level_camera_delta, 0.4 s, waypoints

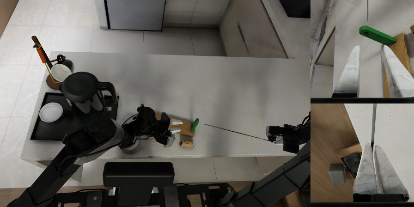R 589 759 259, 5 99 12, 24 -13 96, 3. L 163 737 308, 94 27 19, -11 81 -58, 28. Camera 871, 8 87 48, 100 -9 0

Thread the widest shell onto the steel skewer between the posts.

R500500500500500500497 L513507496502505501499
